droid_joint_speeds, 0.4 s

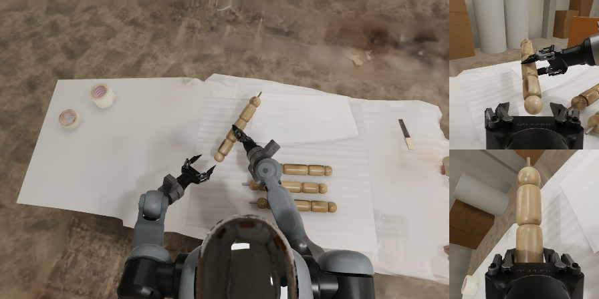R joints -62 91 7 92 67 -19 26, 597 34 137, 81 40 -43, -14 -57 -81, 49. L joints 93 -72 -39 -116 -5 23 38, 441 152 157, 73 -55 -41, -60 -80 0, 75. Camera -1 0 1277, 40 7 -91, 3 -100 -6

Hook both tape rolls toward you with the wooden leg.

[0.03, -0.04, -0.09, 0.04, 0.27, 0.18, 0.24, 0.94, 0.01, 0.07, 0.04, 0.00, -0.07, -0.01, -0.07, 0.28]
